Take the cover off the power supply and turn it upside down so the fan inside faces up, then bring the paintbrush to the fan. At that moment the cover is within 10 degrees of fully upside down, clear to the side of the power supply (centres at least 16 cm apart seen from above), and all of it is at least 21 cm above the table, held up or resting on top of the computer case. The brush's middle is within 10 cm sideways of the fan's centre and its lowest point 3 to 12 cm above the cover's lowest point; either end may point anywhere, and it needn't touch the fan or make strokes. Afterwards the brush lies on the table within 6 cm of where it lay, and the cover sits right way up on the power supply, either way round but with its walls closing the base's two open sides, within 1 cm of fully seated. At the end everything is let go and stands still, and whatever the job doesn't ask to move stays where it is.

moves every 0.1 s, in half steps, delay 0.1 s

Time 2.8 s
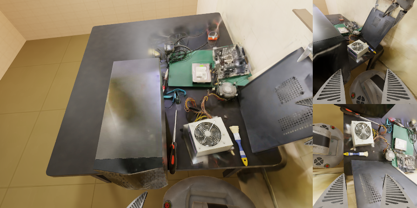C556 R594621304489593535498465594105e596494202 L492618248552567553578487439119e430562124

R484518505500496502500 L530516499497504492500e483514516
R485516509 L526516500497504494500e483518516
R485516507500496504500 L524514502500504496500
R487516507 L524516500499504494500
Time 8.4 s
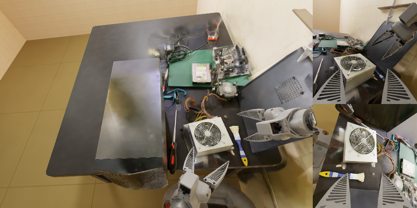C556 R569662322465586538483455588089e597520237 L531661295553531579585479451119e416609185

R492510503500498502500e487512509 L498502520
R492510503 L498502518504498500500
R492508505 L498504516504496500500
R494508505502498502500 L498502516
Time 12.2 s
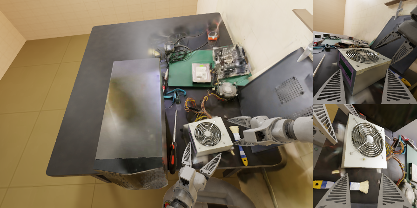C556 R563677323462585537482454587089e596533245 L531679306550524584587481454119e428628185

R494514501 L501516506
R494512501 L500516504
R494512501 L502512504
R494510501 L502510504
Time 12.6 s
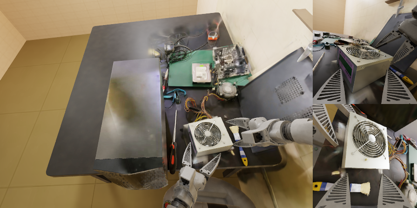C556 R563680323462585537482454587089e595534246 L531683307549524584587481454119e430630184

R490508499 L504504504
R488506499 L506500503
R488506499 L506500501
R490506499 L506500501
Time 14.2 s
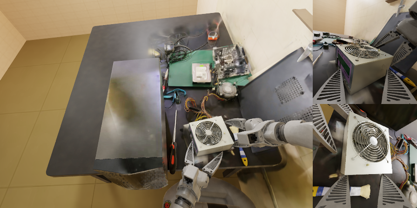C556 R561681324464585539482453586089e593535247 L534683309548523585588481455119e432633185

R475500488 L514502497
R473500488 L516502495
R473502486 L516502495
R473502486 L513502493
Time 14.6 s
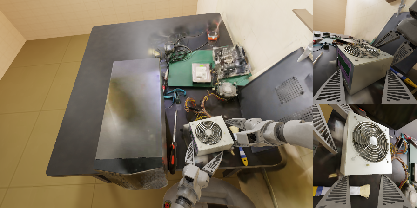C556 R561681324465585539482453586089e593535247 L534683309547523585588482456120e433633186

R473500486 L513502493
R473500486 L513502493
R473500486 L513502493
R473500486 L513502491
R473500486 L513502491
R472500484 L513502493
R473500486 L513502493
R473490486 L513492491
R470480485 L513482491
R471460487 L513458493
R471444489 L511442493
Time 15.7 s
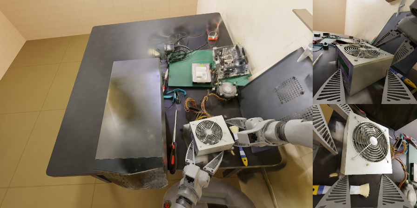C556 R561678324465585539482453587089e592532245 L534680309547525585588482456120e431632186

R471428491 L513426493
R471420489 L513418493
R471422489 L513422493e487486491
R469428489500496504500 L513428491e491490491
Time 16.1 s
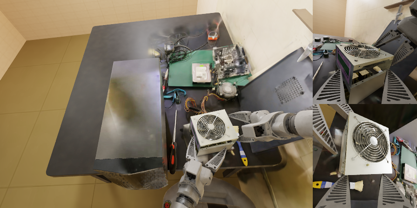C556 R561664324465585539483453587089e592523239 L534666310547524585588483456120e428628186

R472454479499500508500 L506456495500500498483
R474476474497506512500 L498480500498496502483
R471484471497508514500 L494490503499496506474
R472482475499508514500 L495486507499496506482
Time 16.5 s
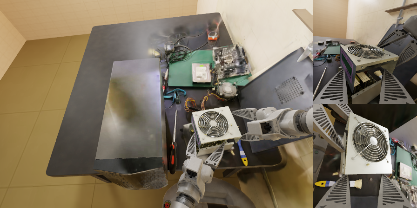C556 R562658321465584541489453588089e593518235 L532661311543526586590485460093e428628186

R472482477499510514500 L497486506499496506474
R472480477499510514500 L497484506500496504482
R474480478499508514500 L501484506500498504475
R474480480501508514500 L501484506501498506482
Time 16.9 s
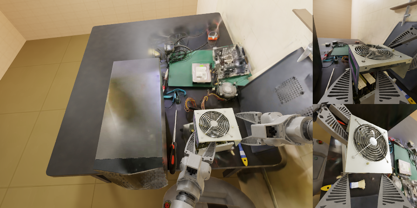C556 R562656317464583543499453588089e594515232 L527660313536529589593491465058e428628187

R472480481501510516500 L499484506500498504474
R470480479501510516500 L499486506500498504482
R470478481501510514500 L501488506500498504475
R470478483503508514500 L503488506500498504482
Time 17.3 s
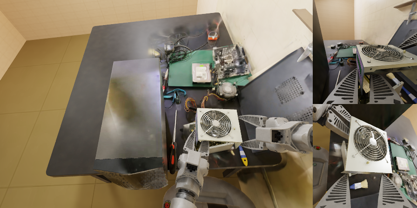C556 R562654313462580547511453588089e595512230 L523657316530529591595496470023e429629189

R473482488503502510500 L512492499498500502492
R473486494501498508500 L514496495498492502485
R476490498 L510498495500482504485
R480492500 L516494495500490502493
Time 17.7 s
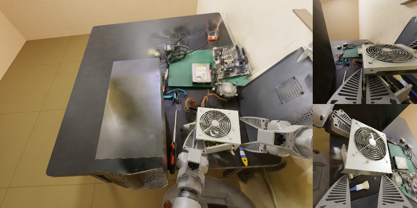C556 R561653312461579548514453587089e595511229 L521657317521530593597501478007e432631191

R482492500 L518494496e525522484
R486492497 L512500495e514514477
R489496493 L507506491498504496500
R493498493 L503504494
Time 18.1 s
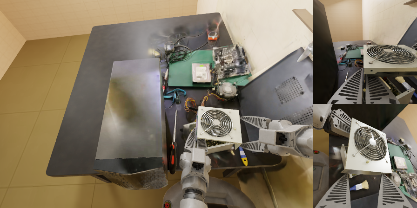C556 R562653312461578549515453587089e595511229 L521656317518530594598501480005e437636190

R495498494 L500502496
R500500496 L498502498
R500500496 L500502498e505504486
R502500498 Le507508485
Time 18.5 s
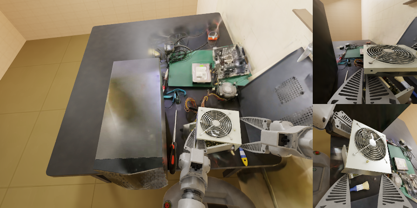C556 R562653312459577548514453587089e596512230 L521656317520530593598500479005e436636188

R506500497
R506500497
R506500497
R506500495 L496498500
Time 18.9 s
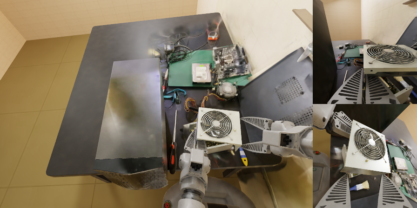C556 R563652311459577548514453587089e597512230 L521657317520531593598500479005e437636187

R506500495
R506502495
R506502497
R504502496 Le507506489
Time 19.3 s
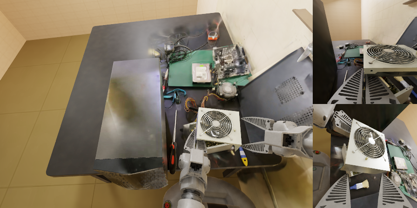C556 R564652311459577548514453587089e597512230 L521657317520531593598500479005e437637187

R504500498 Le507506489
R506500497 L502502498
R506502495
R504502496
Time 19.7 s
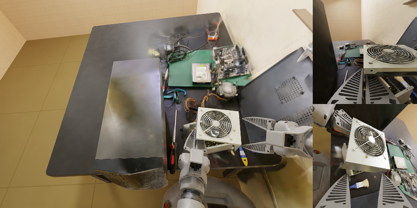C556 R565652311459577549514453587089e598512230 L521656317520531593598500479005e438637186

R504502496
R506502495
R506502495
hold
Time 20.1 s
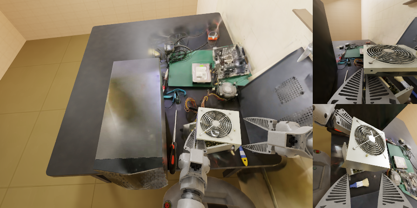C556 R566652311459577549514453587089e598512230 L521656317520531593598500479005e438637186

hold
hold
hold
hold
hold
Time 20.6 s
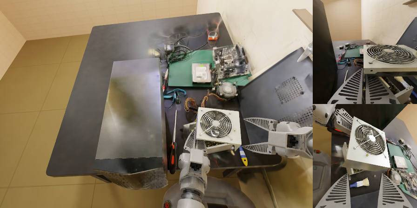C556 R566653310459577548514453587089e598512229 L521656317520531593598500479005e437637186

hold
R504502500499496494494 L495492492505500506496
R508502497501492490494 L491482485509502513496
R512502499501490486500 L492482479509502515496
R514500503501490486500 L492482479509500515496
R510500503501492492500 L497490486507500509496
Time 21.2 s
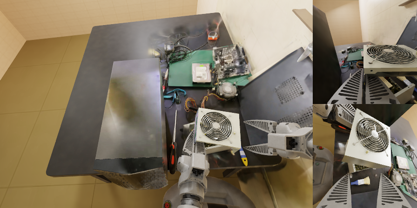C556 R567654309461580545506453588082e596511229 L519652314517526595597511479005e435635185

R510500503501492492500e506496495 L497490486507502509496
R510502503501490488500e504496496 L496482482509502511496e493492485
R510500503503490488500 L498480478509502513496e492494483
R508498503503490488500 L500486476509504515496
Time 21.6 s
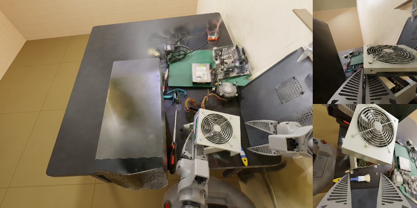C556 R570655308464583543497453588082e596511229 L518648311516521596596520480005e433633184

R506498503501494492500 L499492486505502510496
R506500503501490492494 L501490486507502509496
R508502501501486488494 L502484480509504515496
R512502503501486486500e504498498 L502482478512504517496e491490489
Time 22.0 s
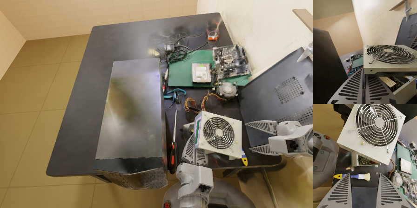C556 R571655308466584541488452587076e594510228 L518645307516517597593530479005e431631183

R510502501501488490500e510498497 L500486482509502515496e497496486
R507498505501488492500 L504494480507504515496
R507500505501484490500 L504486478512506519496
R508502503501482488500 L504484478512506519496
